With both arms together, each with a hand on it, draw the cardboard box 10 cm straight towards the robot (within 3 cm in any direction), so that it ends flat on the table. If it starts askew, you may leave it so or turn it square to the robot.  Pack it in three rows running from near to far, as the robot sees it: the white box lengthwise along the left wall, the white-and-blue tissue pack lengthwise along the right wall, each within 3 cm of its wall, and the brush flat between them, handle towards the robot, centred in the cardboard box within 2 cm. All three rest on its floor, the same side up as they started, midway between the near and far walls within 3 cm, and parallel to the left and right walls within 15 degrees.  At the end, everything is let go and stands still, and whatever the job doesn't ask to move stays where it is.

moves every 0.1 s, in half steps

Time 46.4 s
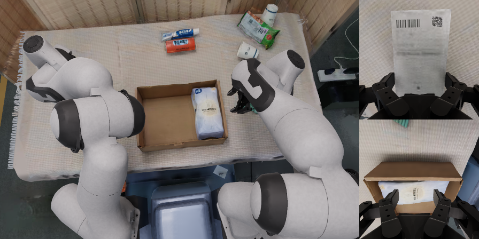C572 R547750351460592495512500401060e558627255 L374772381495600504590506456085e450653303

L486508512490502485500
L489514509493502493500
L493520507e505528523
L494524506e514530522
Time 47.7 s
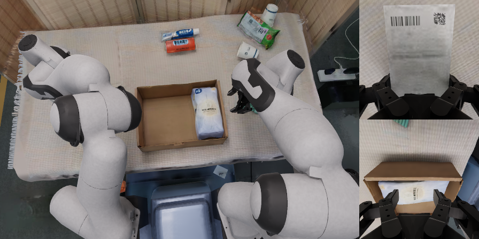C572 R547750351460592495512500401060e558627255 L374776381503600500589498455085e448658307

L494506506500498507500
L493506504
L494504502
L494502502
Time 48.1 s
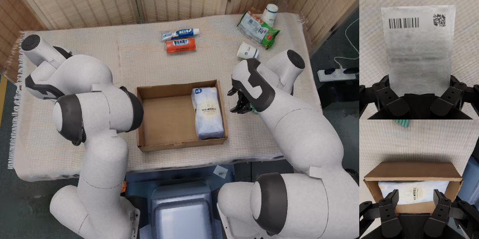C572 R547750351460592495512500401060e558627255 L374777381501600500589499454085e448659308

L493500500
L493498500
L494498499
L497498499
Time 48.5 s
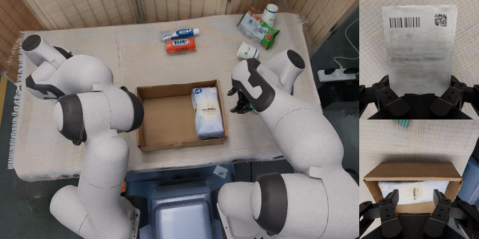C572 R547750351460592495512500401060e558627255 L374777382500600500590500456085e449659308

hold
hold
hold
L501498497499502498460
